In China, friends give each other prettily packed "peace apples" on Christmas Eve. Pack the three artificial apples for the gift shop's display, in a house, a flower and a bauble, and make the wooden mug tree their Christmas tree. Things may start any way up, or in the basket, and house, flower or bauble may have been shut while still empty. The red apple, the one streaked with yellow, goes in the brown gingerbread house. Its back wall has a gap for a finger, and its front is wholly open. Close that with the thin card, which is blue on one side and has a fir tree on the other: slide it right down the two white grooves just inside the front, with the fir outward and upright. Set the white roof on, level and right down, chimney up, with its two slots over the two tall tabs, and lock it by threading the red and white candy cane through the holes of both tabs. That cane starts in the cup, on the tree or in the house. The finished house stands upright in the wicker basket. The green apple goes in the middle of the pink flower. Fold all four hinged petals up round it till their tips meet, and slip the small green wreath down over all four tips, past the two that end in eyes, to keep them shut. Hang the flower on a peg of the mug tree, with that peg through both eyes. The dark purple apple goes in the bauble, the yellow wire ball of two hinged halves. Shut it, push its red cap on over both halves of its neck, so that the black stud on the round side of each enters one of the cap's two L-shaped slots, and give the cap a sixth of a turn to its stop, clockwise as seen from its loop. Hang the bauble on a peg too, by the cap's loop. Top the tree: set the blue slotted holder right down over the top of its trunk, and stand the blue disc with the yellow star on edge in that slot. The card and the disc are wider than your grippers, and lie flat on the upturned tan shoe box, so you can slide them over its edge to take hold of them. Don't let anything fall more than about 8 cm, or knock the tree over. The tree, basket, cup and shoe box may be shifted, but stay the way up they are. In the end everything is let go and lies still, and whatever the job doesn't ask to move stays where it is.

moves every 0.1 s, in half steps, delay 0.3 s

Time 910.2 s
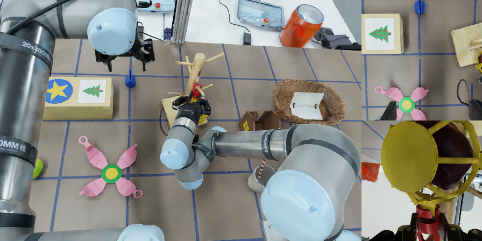C559 R541689390530528591405519525030 L483646372504600505599496510088

R498500500500502500510
R498500500500500500510
hold
hold
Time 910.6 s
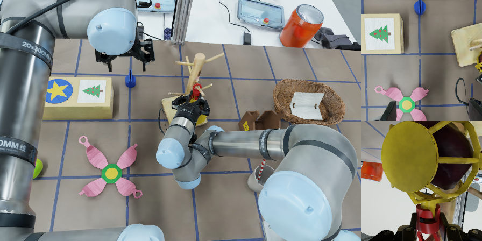C559 R541689390532528591406520527042 L483646372504600505599496510088

hold
hold
hold
hold
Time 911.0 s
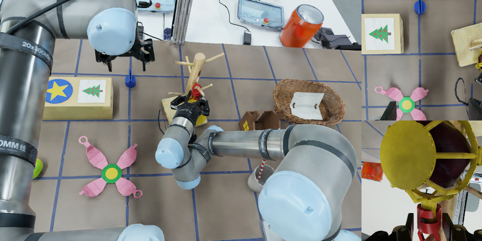C559 R541689390532528591406520527040 L483646372504600505599496510088

hold
hold
R500500494
R497498488
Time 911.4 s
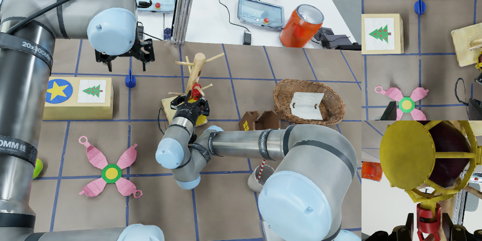C559 R541689390532528591406520527040 L483646372504600505599496510088

R495496482
R493492480
R493490480
R493490482
R495490482
R495490484
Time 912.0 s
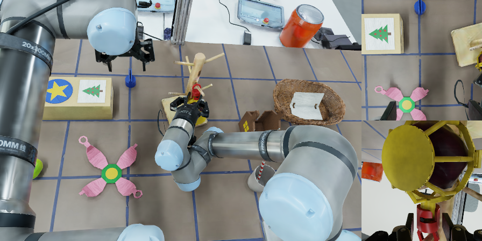C559 R540689387532528591406520527040 L483646372504600505599496510088

R495490486
R495492486
R497492488
R497492488
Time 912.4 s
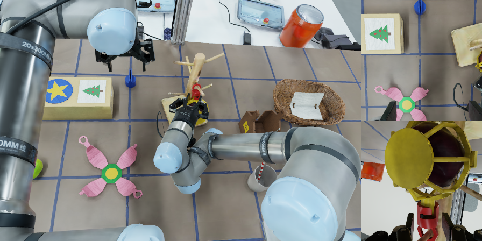C559 R540689386532528591406520527040 L483646372504600505599496510088

R497492490
R496492492
R496494492
R498494492
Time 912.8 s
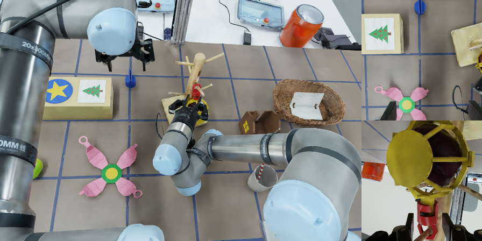C559 R539688384532528591406520527040 L483646372504600505599496510088

R498494492
R498494492
R498494492
R496494492
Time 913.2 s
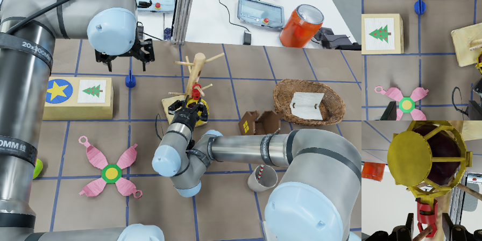C559 R539688383532528591406520527040 L483646372504600505599496510088

R496492492
R496492492
R498494494
R498494496
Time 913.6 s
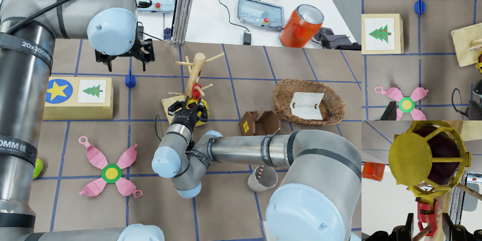C559 R538688382532528591406520527040 L483646372504600505599496510088

R500494498
R500496498
R500496498
R500496498
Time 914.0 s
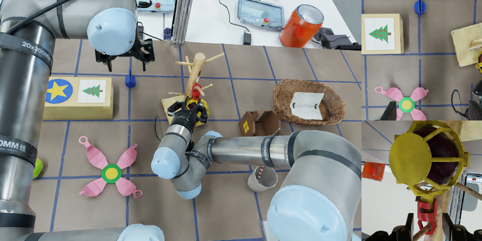C559 R538687382532528591406520527040 L483646372504600505599496510088

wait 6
R500498500
R504492494498502504500
R511482487496504508500
R520472475491506514500
R530464460489508517500
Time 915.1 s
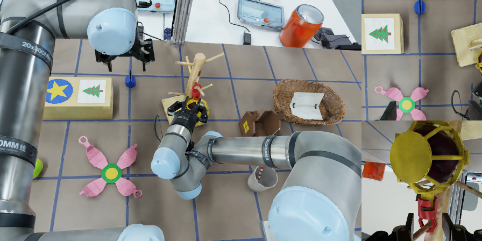C559 R538687381532528591406520527040 L483646372504600505599496510088

R543460444485512521500
R558460429482516525500
R573464416482520527500
R588470403480524527500
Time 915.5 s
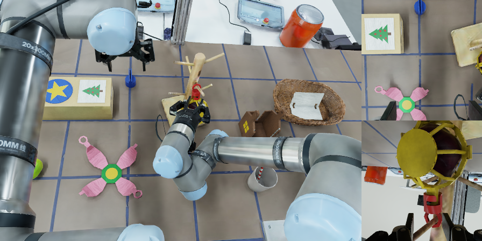C559 R541683378533533589406516529040 L483646372504600505599496510088

R598476394482526525500
R607484388483528523500
R609492388485528521500
R602496396487526517500
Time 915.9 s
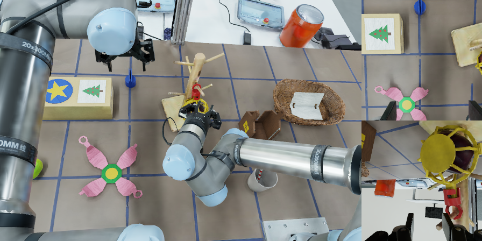C559 R550679368536543583407508536040 L483646372504600505599496510088

R590500409489524513500
R568502430491518510500
R547502455496512506500
R528502474498506504500
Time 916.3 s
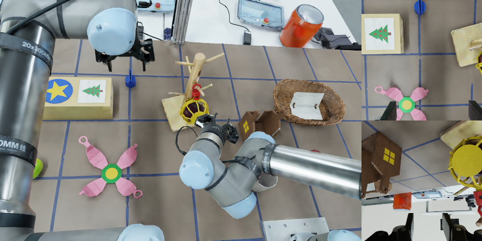C559 R563677354541552575412502547040 L483646372504600505599496510088

R515502487
R506502494
R502502496
hold
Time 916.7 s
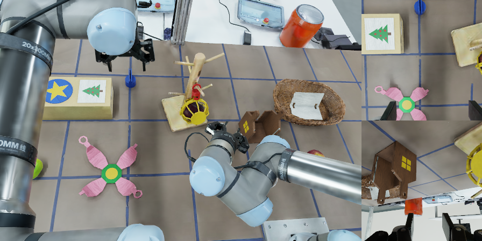C559 R568677350543554573413501550040 L483646372504600505599496510088

R504504502498502500500
R519510511494506500500
R541520524488510499500
R570532540482516501500
R601544554476524503500
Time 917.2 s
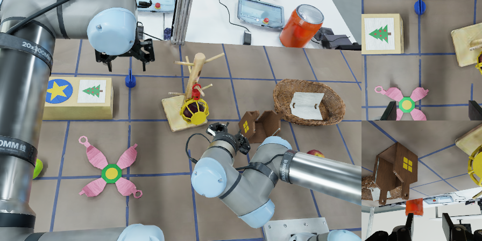C559 R568678349543554572414501550040 L483646372504600505599496510088

R631556562468530504500
R658568566461536508500
R683576563457540511500
R703582554455544517500
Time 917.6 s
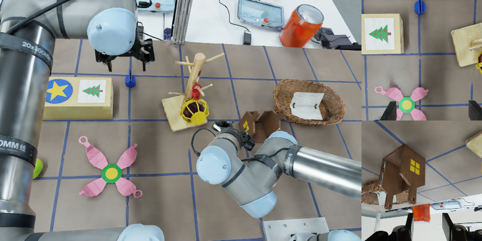C559 R577682355548560564418505557040 L483646372504600505599496510088

R718586543453548523500
R727586530452552529500
R728584514456554535500
R727582497459554542500
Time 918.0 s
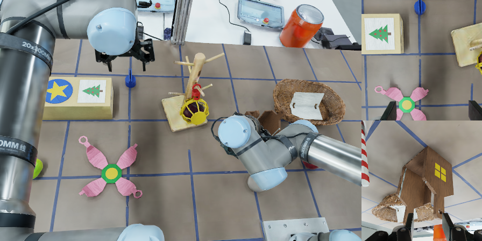C559 R600691362554573543428512568040 L483646372504600505599496510088

R719576483465554546500
R708570470471554550500
R697562462477554553500
R681554457485552553500
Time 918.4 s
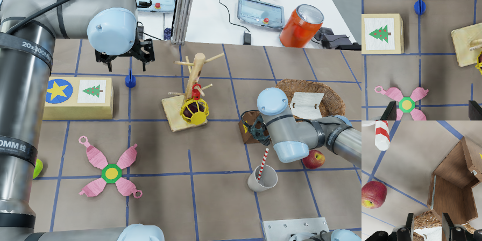C559 R630703363547587514445517582040 L483646372504600505599496510088

R667544454491550554500
R651536453497548550500
R635528454503546546500
R619522457507542543500
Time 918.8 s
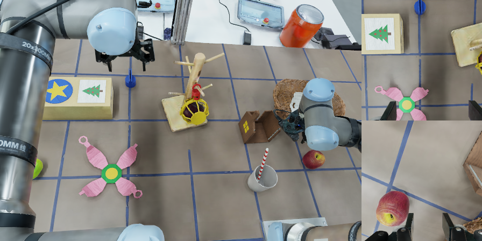C559 R653710359527596498461513591040 L483646372504600505599496510088

R603516460510538537500
R586510467510532531500
R570506472511524523500
R549504481507518516500
